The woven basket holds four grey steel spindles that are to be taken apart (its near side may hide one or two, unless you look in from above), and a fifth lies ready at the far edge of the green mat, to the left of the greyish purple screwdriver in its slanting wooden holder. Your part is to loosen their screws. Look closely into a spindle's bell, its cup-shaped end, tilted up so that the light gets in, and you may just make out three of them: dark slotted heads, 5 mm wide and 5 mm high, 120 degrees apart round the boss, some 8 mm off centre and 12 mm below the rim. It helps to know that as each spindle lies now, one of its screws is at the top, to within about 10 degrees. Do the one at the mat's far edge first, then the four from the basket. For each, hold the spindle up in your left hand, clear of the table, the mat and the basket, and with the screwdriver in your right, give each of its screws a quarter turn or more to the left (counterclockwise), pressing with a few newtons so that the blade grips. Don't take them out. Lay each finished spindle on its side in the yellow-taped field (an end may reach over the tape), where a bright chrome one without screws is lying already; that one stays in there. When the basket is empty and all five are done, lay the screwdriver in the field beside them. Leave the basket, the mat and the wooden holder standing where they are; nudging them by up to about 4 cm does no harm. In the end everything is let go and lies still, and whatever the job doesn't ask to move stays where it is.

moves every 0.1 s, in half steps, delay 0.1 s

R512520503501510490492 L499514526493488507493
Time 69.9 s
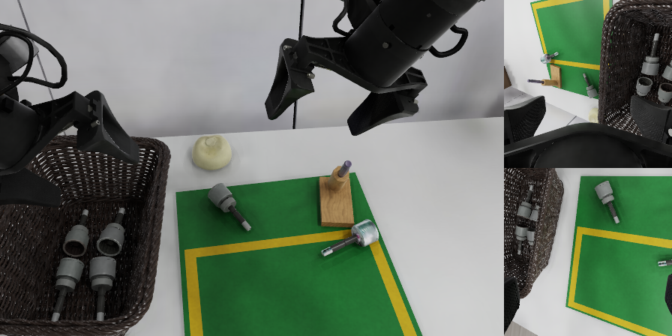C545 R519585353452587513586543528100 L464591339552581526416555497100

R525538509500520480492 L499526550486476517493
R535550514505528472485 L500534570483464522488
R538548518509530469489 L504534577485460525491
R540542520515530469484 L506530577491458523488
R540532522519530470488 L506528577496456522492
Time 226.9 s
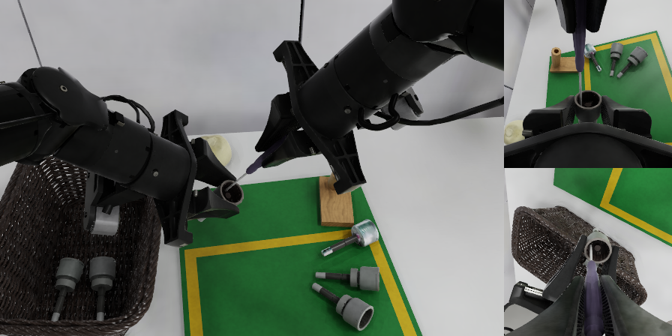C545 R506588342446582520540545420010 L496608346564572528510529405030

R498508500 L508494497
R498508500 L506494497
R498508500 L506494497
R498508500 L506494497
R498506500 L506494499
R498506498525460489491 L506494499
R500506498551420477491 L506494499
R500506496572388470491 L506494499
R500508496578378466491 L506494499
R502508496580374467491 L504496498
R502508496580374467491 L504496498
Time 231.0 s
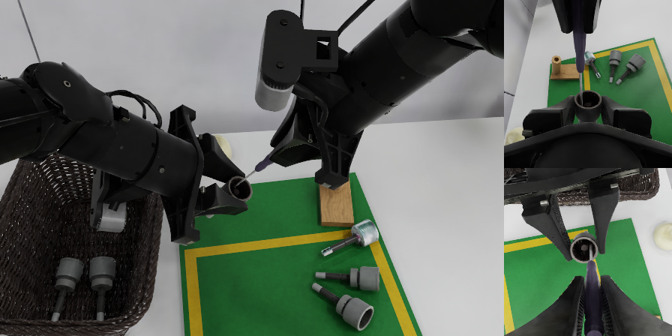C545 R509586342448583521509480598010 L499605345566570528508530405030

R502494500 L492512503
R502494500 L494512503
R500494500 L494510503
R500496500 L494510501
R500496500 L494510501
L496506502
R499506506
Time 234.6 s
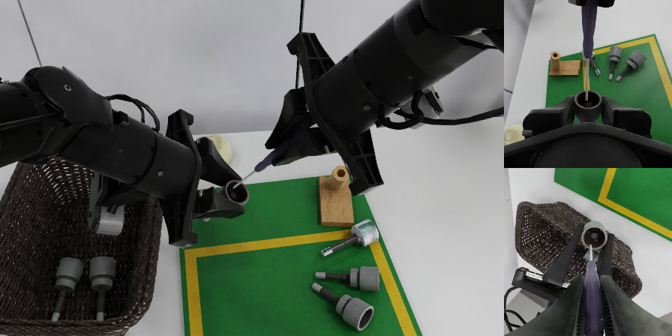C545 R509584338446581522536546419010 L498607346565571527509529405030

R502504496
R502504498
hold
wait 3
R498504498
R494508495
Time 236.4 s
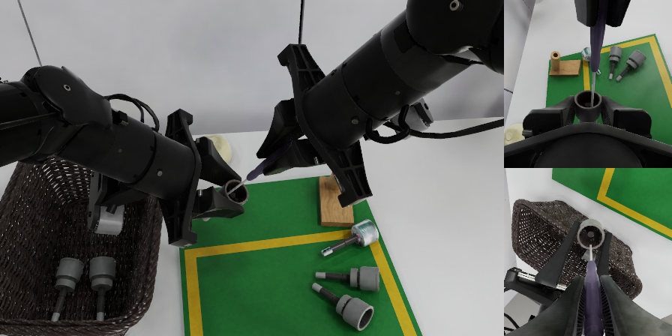C545 R507586337446581522536546419010 L498607346565571527509529405030

R498508500
R500504500
hold
hold
hold
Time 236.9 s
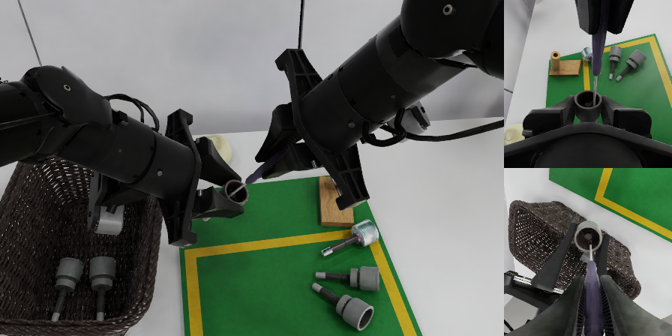C545 R506587337446581521536546419010 L498607346565571527509529405030

hold
R500504502
R498508504498500498491
R498508504
R498504504
R498504502
R500504502
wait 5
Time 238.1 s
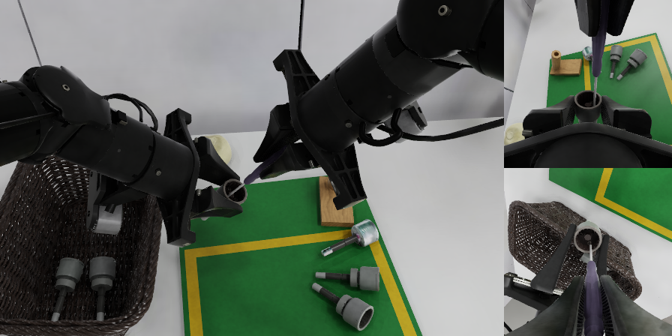C545 R506588338446581521536545419010 L497607346565571528509529405030

hold
R500504500
R498506502
R496508502
R494510501498498500491
R494512503
R494512503 L502498498
R494510501 L504496496
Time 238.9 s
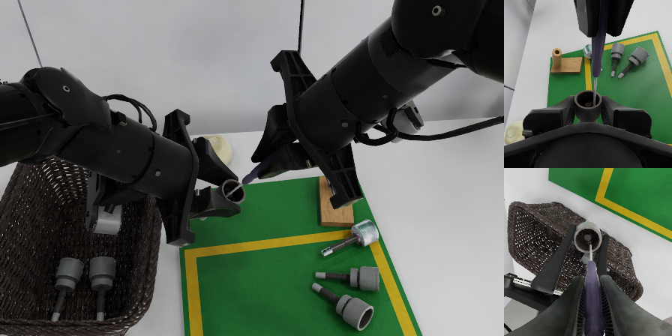C545 R505588338446582521537545418010 L497608347564572528509529405030

R496508502 L504494496
R496508502 L504494496
R496508502 L504494496
R496508502 L504494496
R496508500 L504496496
R496508502 L504496496
R496508502 L504496498
R496508500525458489491 L502496498
R496508498553418478491 L502496498
R496508498572386470491 L502496498
R498508498580376467491 L504496498
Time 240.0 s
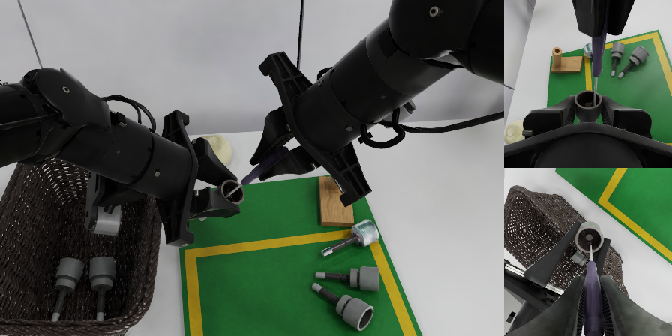C545 R506589339447582520564555446010 L497608347564572528509529405030

R498508498580374465491 L502496498
R498510498582374467491 L502496498
R498508500580374467491 L502498498
R498508500582372467491 L502498498
R498510500582372467491
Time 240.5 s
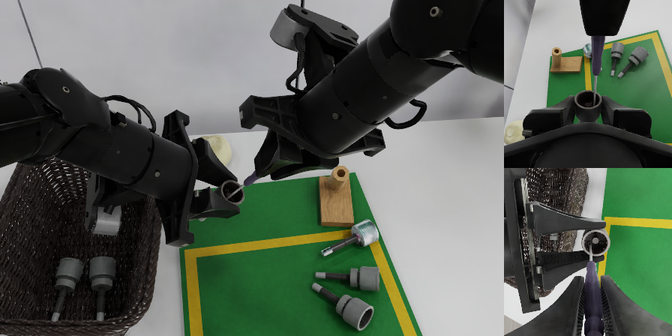C545 R506589339448583520580539545010 L497608347564572528509529405030

R498508502582372467491
R496508502582374467491
R496508502580374467491
R496508500555414478491
R496508500529454489491
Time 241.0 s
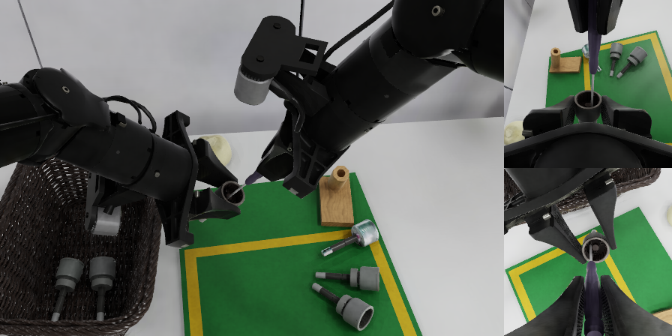C545 R506589340449583521513484598010 L497608346564572528509529405030

R496510500508484497491
R496510500
R496508500
R496508500
R496508500
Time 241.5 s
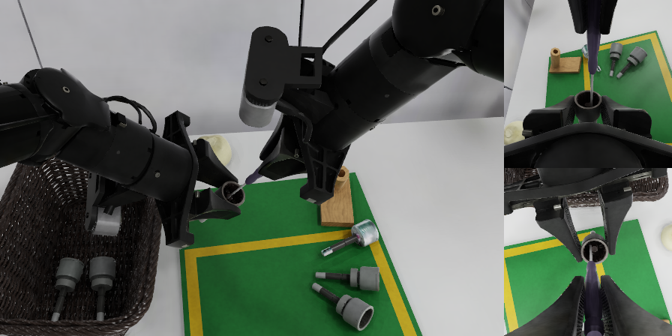C545 R506589340449583521509481598010 L497608346564572528509529405030

R496510500
R509488493
R524468486
R534450482
R541434476 L496502504
R553428474499498508491 L487510509
R565424473500496514491 L481520512498496504490
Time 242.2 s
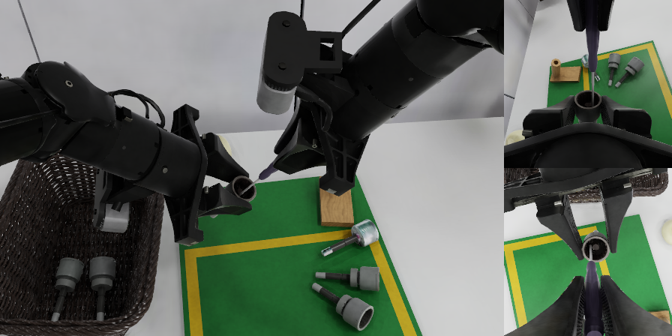C545 R512584338450585518509484598010 L500604345567569528508530405030

R561426475502494518491 L479528510495498506490
R555434474503492528491 L494536503500512514490
R553444474506492537491 L508542497508524521490
R551448477511494543491 L519544490513536526490
R546448481517496546491 L526544483515542528490
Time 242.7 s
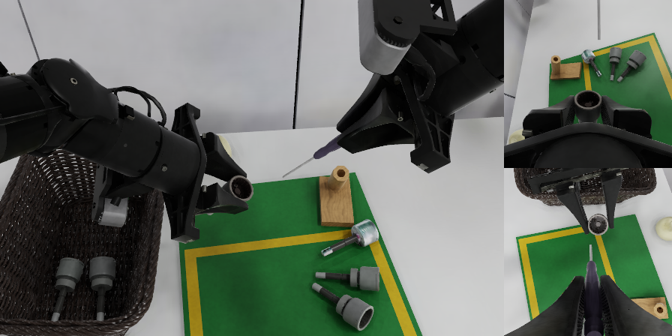C545 R527574336434573518511485598010 L501608346563574524496535406030

R540442486523500545491 L528542483515544528490
R537440490527502543491 L526544483515544528490
R535436494532506540491 L524544485517544528490
R536436498534508536491 L522544486517544530490
R521448494527504525491 L519544488517544530490
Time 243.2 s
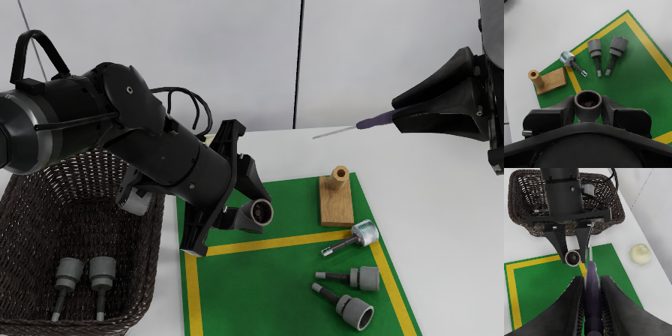C545 R536567337421553531520475595010 L506614344557581516467541415030

R507462491518500516491 L517544488517544530490
R497472488511498509491 L515544490517544530490
R495476487507498507491 L515542490517542530490
R495476487508498505491 L513542491517542530490
R495478487506498505491 L513542493517542530490
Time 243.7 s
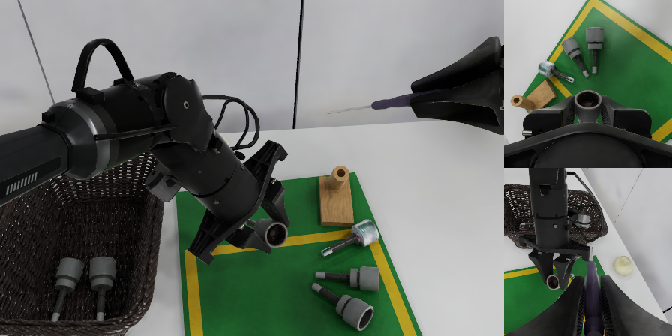C545 R537565337419547534523471593010 L510620342545588511437540433030

R495482489506498505491 L511540495517542530490
R497490494 L510540497519542532490
R498496496 L508538497519542532490
R498498496 L508538499519542532490
L506540501519542532490
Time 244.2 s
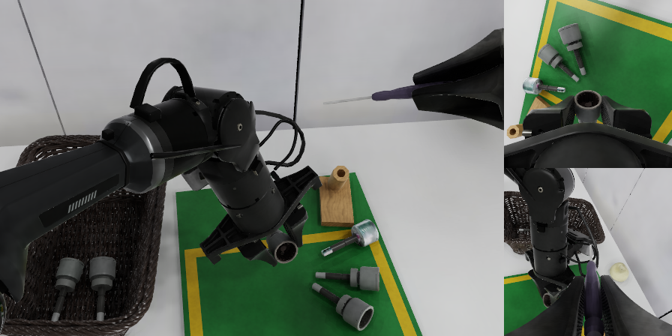C545 R537563336418545536523469592010 L513626342532594510415533458030

L506542503519540532490
L504550502513532526490
L502552502510522519490
L500552502507514513490
L502544504505510509490
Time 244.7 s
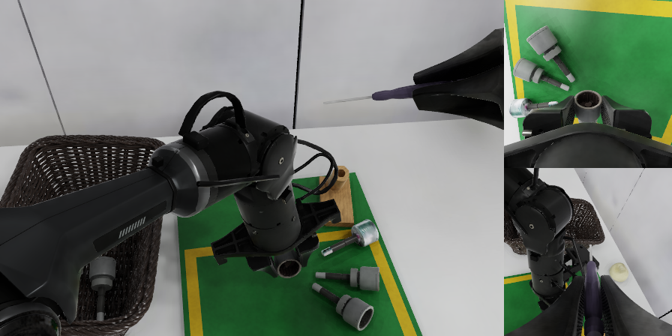C545 R537562336418544536523469592010 L514634341520597512405522477030

L502536504505508507490
L502532502505506507490
L502528502506506505490
L502528502504504502490
L500530502
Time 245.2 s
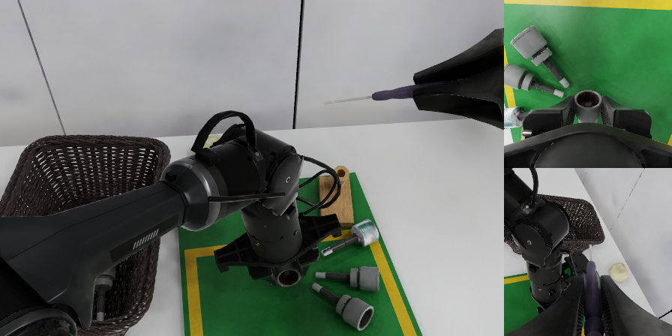C545 R537562336418544536523469592010 L514638342519597513405521479030

L498532500
L498528500
L498522500
L498516502
L498514500
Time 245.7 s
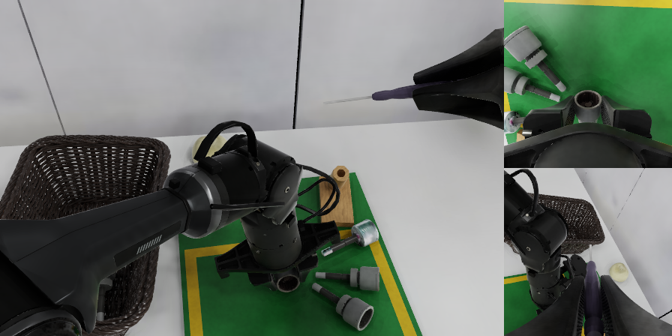C545 R537562336418544536523469592010 L514641342519597513404521479030

L498512500
L498512502
L500510502
L500508500
L500506500
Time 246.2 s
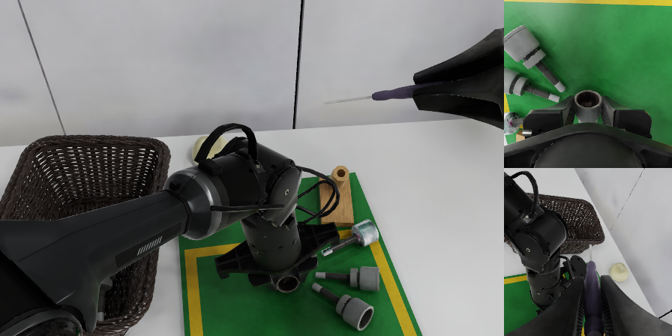C545 R537562336418544536523469592010 L514642342519597514404521480030

L498506498
L498506498
L498506498
L498504498
L498504498
L498504498
L498504498
L500504498
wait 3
L500502498500500502514
L498502498500500502511
L500502498500500500509
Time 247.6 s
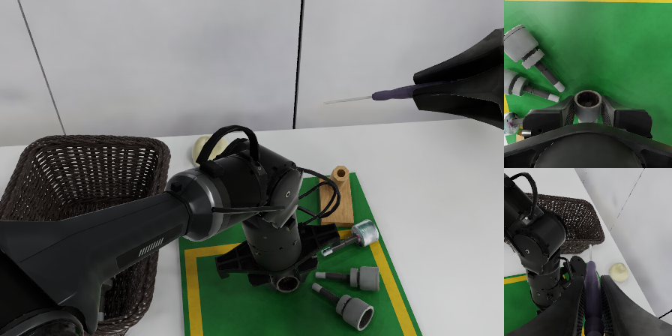C545 R537562336418544536523469592010 L514643342517597514404520481040

L500492502
L500490502
L500492502
L498468504
L496444504
L477424512
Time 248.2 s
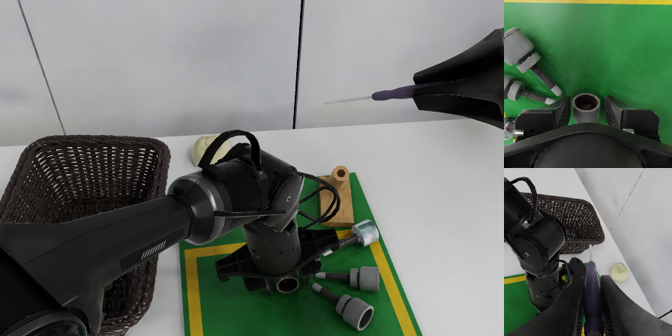C545 R537562336418544536523469592010 L514642341517598514404520481040

L462410520504502496500
L457412525504502496500
R492510503490500497491 L445420528507502495500
R483518508483500492491 L437430521504504496500
R478526514475500489491 L434432517504504496500
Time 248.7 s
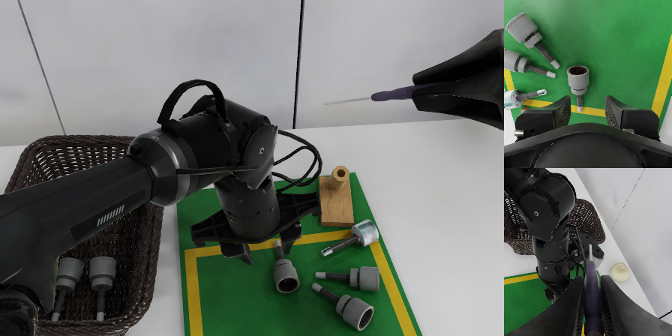C545 R535563335418546533522472593010 L505628345518597516403520484040

R488522521481502490491 L452446513502504496500
R487524527481506488491 L451446511503504494500
R482526532481508486491 L441444508503504494500
R478530536479510486491 L433438507504504496500
R488524537487512489491 L449448508504502496500
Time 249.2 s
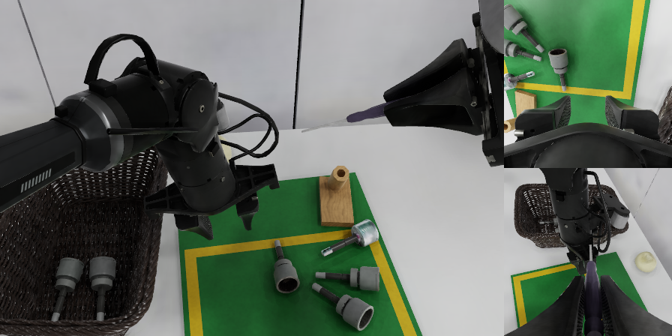C545 R530569336421558521518488598010 L491618348520596518403522487040

R485524545489514487491 L443454504504504496500
R480524552490516483491 L436456499
R473528559488520481491 L426454496502506496500
R482522558496520485491 L443460502
R477522564500524486491 L440466495502504498500
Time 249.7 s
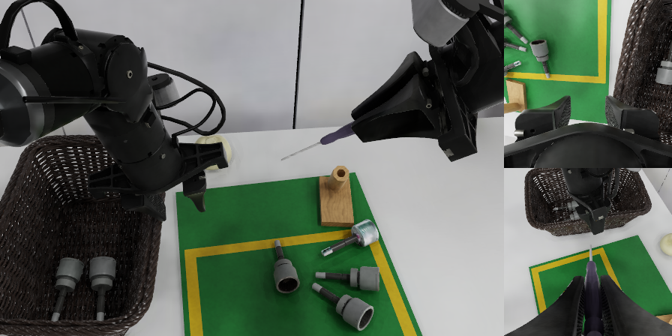C545 R525574336427567512517500599010 L479612348521596519403523490040

R468522573502526484491 L431472490500504498500
R457524582502530482491 L421474485500506498500
R469516583509530487491 L439476491
R462512588513532489491 L439482487500504498500
R452510591517534490491 L436488481498506498500
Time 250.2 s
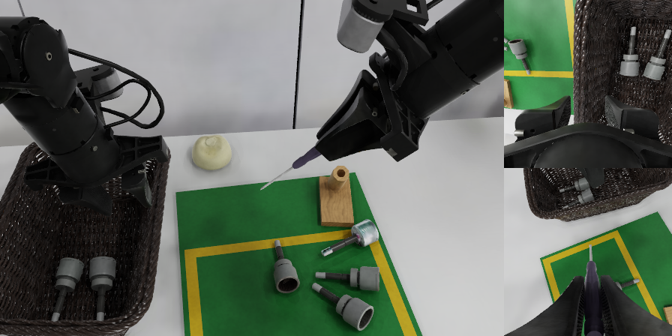C545 R517580337438578504521511597010 L465610346520596517403522493040

R443508596519536490491 L432492476498506498500
R449504595523534494491 L441492484
R452498591526532499491 L467488492
R452494589530528503491 L490486499
R450490587530526505491 L502484502
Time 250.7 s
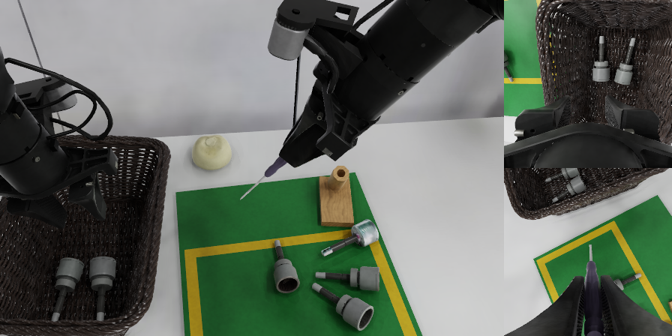C545 R510585340447585506529512595010 L455611342520597514403521494040

R453486583530526505491 L504484502
R457484582531524507491 L504484504
R461480580531522509491 L504486504
R461480580531522511491 L504488504
R461478578531520511491 L502492504
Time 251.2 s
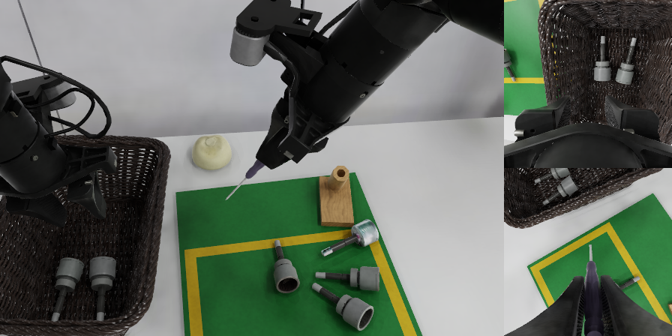C545 R506587342451587508533510594010 L456610342522596515403523494040

R461478578531520511491 L500494504
R461478576531520511491 L500496504
R468476575531518513491 L500496504
R470474573532516516491 L500496502
R474472574532514516491 L498498502
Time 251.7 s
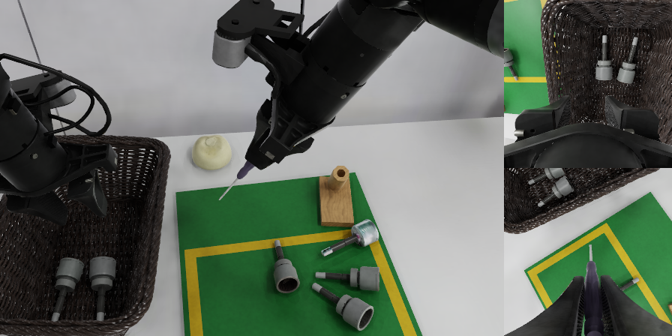C545 R504588342454588509536510593010 L456609342522596515403523495040

R474472574532514516491
R474472572531514515491
R474472572531514515491
R475474566529514515491
R478476558527512515491
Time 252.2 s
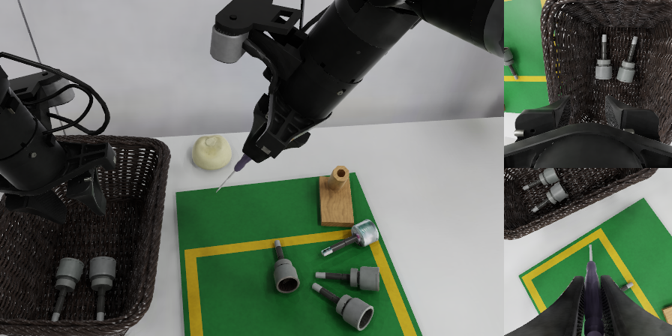C545 R503587346453587513538506592010 L456609343522596515403523494040

R483478548523510513491
R486480539519508510491
R489484529515506508491
R492488521511506507491
R494492513508504505491
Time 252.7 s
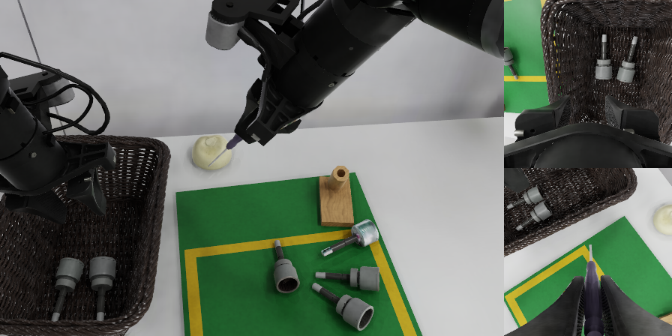C545 R501585351449583522541500591010 L456609343522596516403523494040

R497496508
hold
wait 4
L500530502494500501500
L500560504490500501500
L499586506484500502500
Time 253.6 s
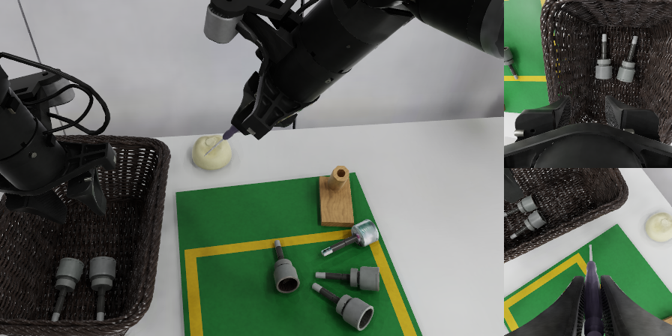C545 R500584352449582524542499591010 L456611343522596515403523494040

L500572502486500502500
L498576498486500502500
L498576498486500502500
L498582496486500502500
L499574494486500502500
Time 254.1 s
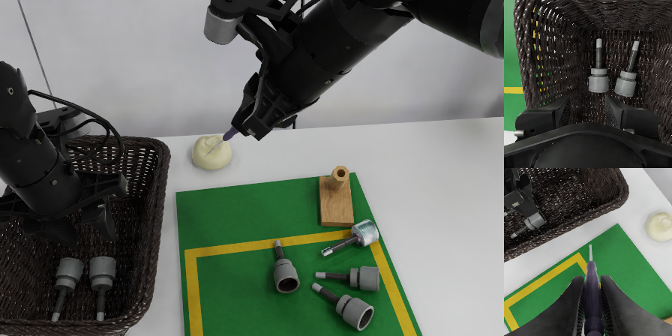C545 R500584352449582524542499591010 L456625343520598506403521493040

L499562494490500501500
L499554494492500501500
L499548494
L499544492
L499536490
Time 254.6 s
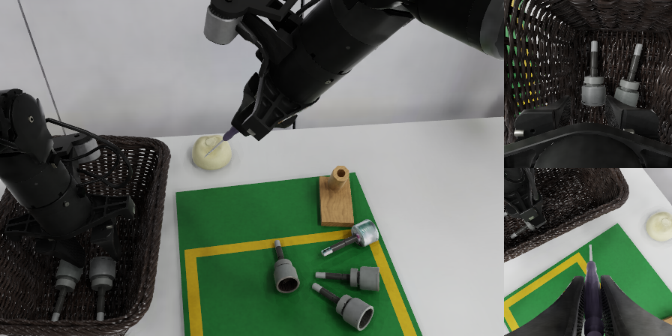C545 R500584352449582524542499591010 L455633344520598504402520492040

L499532490
L499532490
L499534490
L499536490
L499534490
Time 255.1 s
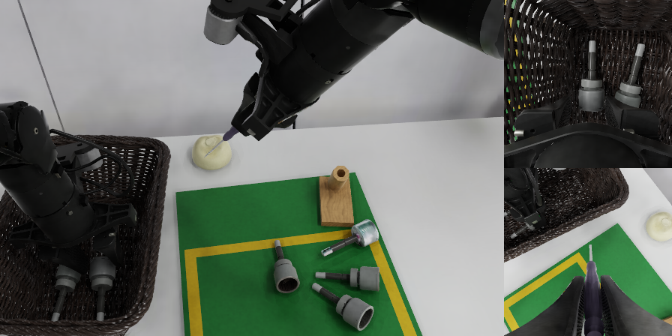C545 R500584352449582524542499591010 L455637344520598504402520492040

L499528488
L499522488
L499518488
L499518490
L499518488
L499516488
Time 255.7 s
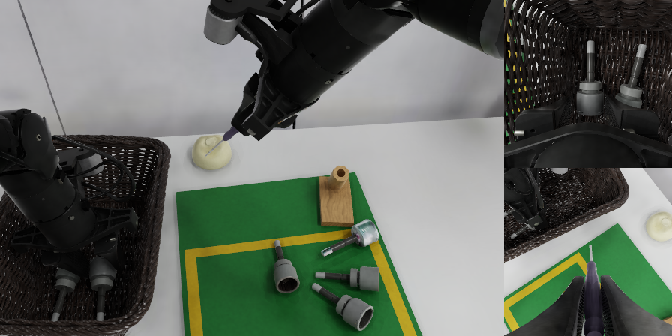C545 R500584352449582524542499591010 L455638344520598504402520492040

L499514490
L499510494
L498506496
hold
hold
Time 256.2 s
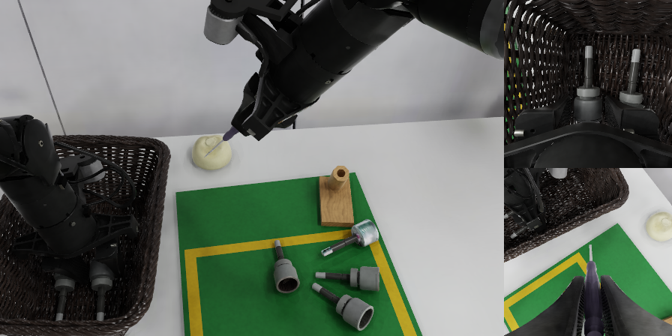C545 R500584352449582524542499591010 L455640343520598502402520492040

hold
hold
L500500500500500500460
L500500500500500500460
L500500500500500500469
L500500500500500500469
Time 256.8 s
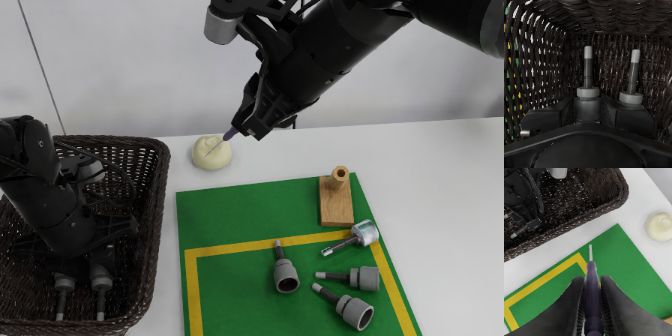C545 R500584352449582524542499591010 L455640343520598502402520491032

L500500500500500500469
R506496497489512505491 L500474498
R513492493481524510491 L502450498
R517490492477532512491 L502424502504500498490
R517488490477532512491 L503400506510500497490
R515488490479528512491 L503396512514500498490
R515490490479524510491 L501394512518500500490
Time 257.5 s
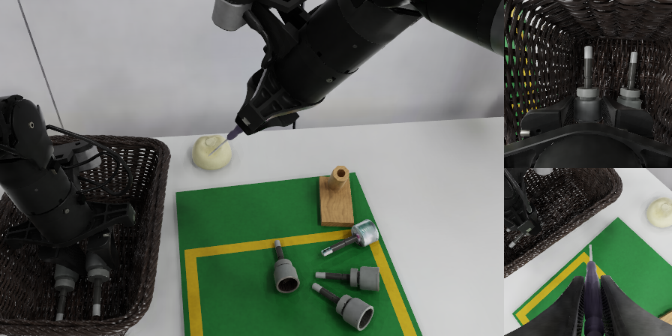C545 R502583351449582525557511581010 L456630342521598503403522493032

R515490490479524510491 L499394512522500500490
R515490488479524510491 L499392510524502501490
R511490489485518508491 L499416510518502502490
R513490487481522510491 L500426516523510507490
R515488488476528514491 L499426526533516512490
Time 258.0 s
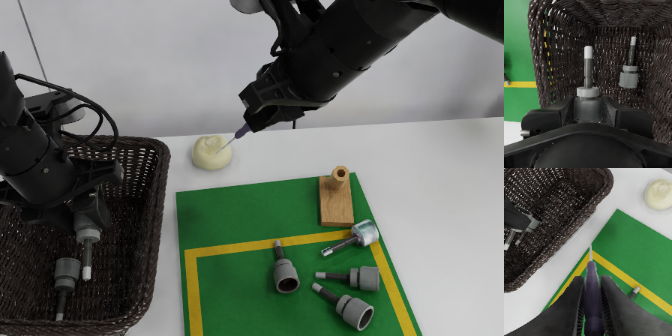C545 R504582350448582524569524568010 L456614344521597514402521497032

R520486486472536515491 L504426537541522515490
R520486484470538517491 L509430545546526517490
R520486484468538517491 L513438546546528517490
R520486484468538517491 L515442546546530519490
R520486484468536515491 L517444546546530519490
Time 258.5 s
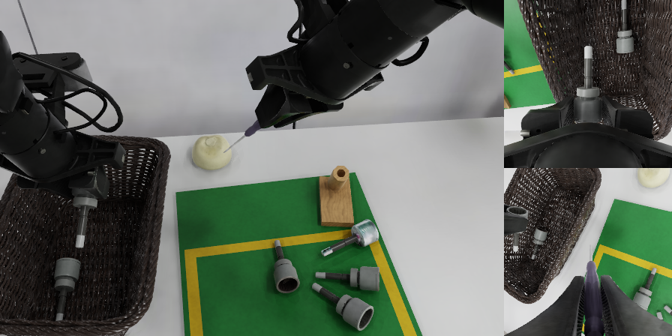C545 R507580348446581524580540544010 L457606350516593533402511517032

R520486482468536515491 L519446546546530519490
R518486482468536515491 L523450545546530519490
R518486482468538517491 L525456545546530519490
R518486482468538517491 L532460542546530517490
R518488482468538517491 L536462538547532515490
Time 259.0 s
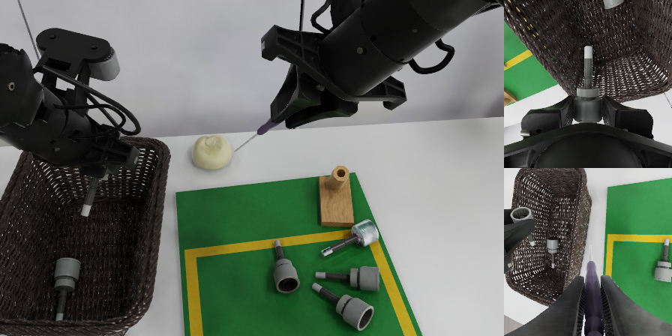C545 R510578346445580523583554513010 L461602358513584552407491537032

R518488482468536517491 L545466533547534515490
R518488480468536515491 L551466530545536513490
R516488480468536515491 L560470521545538511490
R516486480468536517491 L565472515543538509490
R516488480468536517491 L572478504540540506490
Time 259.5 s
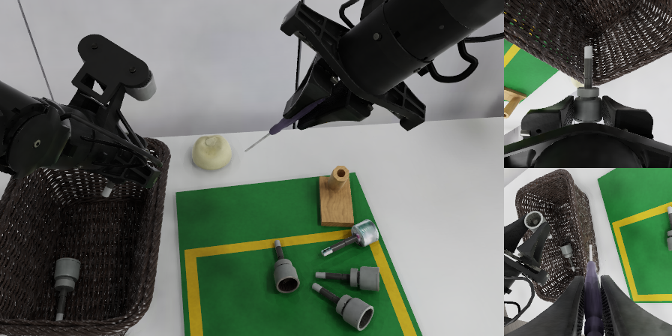C545 R514575343443579523575561477010 L470603361521570568422470555032

R516488480468536517491 L577482496538542502490
R516488480468536515491 L584488485536544500490
R516488480466536514491 L587492475534546498490
R516488480468534515491 L589496463530546497490
R514490479468532515491 L587498457527546495490
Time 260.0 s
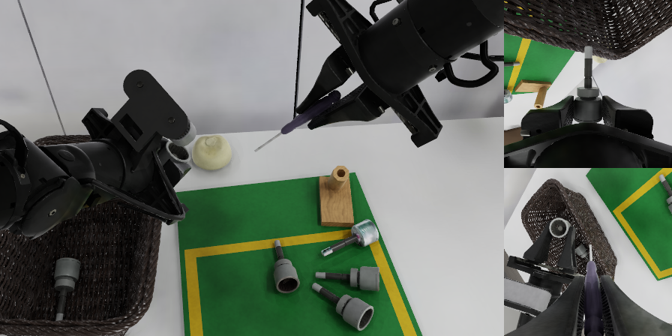C545 R516573341442578523561561449010 L483605357539558572438459567032

R510492483477524512491 L568492467521536494490
R508494485479520510491 L558490466515530492490
R507496487481516508491 L552490467513526491490
R507496487483516508491 L548490467511524491490
R506496487485512506491 L543490471509522491490
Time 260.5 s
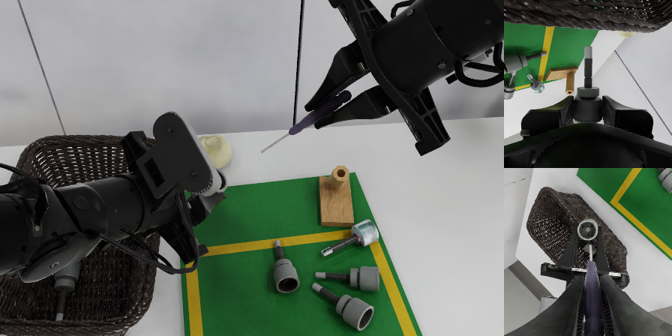C545 R518572339441577523548557433010 L493607350554552567452454575032

R504496486487510505491 L539488476509518493490
R503496488489508505491 L532486483507514493490
R501502490488508501491 L525484489507510493490
R497508490486508496491 L519482494505506494490
R493512491487508494491 L516482498505506494490
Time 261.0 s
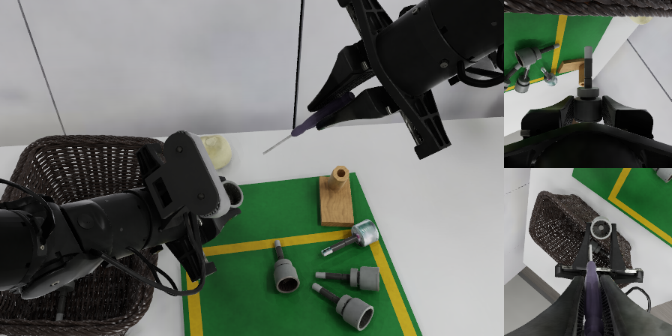C545 R518572338441577522541553426010 L496608347559550564457453577032

R493516493487508493491 L514482498505504494490
R492518497487506493491 L514482500505504494490
R496514498489504493491 L512480499505504494490
R498510498492500495491 L510484499505502494490
R500504498 L508486501
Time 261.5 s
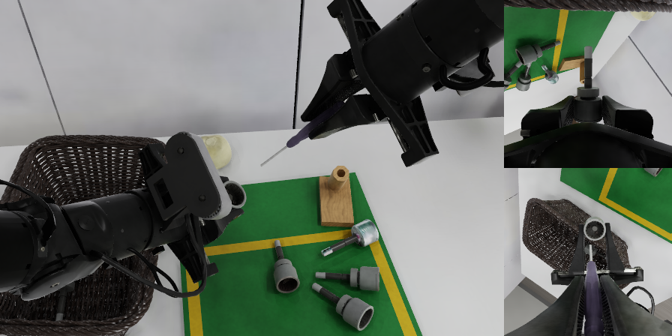C545 R517574337444581521539547421010 L498607346561548563457452577032

L506490501
L502492502
L500494502
L500494502
L500496502
